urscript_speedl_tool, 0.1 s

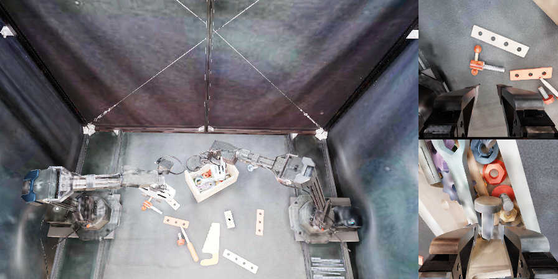R 79 1184 423, 10 99 -11, -12 12 99, 25. L -189 1083 281, -13 99 1, 93 12 -36, 23. Camera 1244, 2 90 44, 100 -3 0

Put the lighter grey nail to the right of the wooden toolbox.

speedl(in_tool([0.000, 0.000, 0.000, 0.00, 0.00, 0.00]), a=5) # right
rq_move(150) # right
speedl(in_tool([0.000, 0.000, 0.000, 0.00, 0.00, 0.00]), a=5) # left
rq_move(158) # left
